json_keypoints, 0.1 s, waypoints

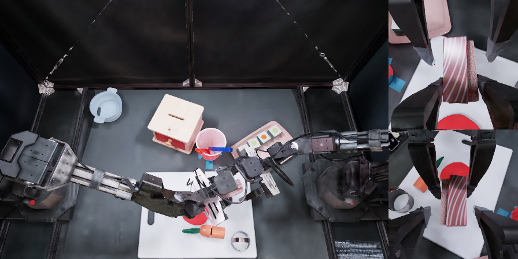R -15 -136 122, -31 63 -71, 90 43 -1, 59. L -30 -102 117, 31 -63 -72, -91 -42 -2, 37. Camera -230 -25 937, 45 2 -89, 0 -100 -2
{"right": {"points": [21.5, -211.4, 207.9, -50.8, -152.5, 122.6, 20.5, -118.5, 122.2]}, "left": {"points": [-67.2, -26.9, 203.4, -56.3, -114.1, 116.8, -4.6, -89.9, 117.8]}}

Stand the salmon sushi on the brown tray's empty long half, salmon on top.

{"right": {"points": [20.8, -212.0, 208.2, -51.0, -153.0, 122.5, 21.0, -119.1, 122.4]}, "left": {"points": [-66.5, -26.2, 205.2, -39.5, -106.1, 119.2, -21.3, -97.7, 119.5]}}
